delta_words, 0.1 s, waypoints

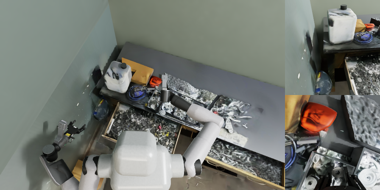R 150 1211 539, 4 91 41, 100 0 -9, 25. L -437 1134 286, 31 56 77, 92 3 -39, 70. Camera 1293, 0 91 40, 100 0 0

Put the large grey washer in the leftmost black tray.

R down 7 tipaway 0 close 3
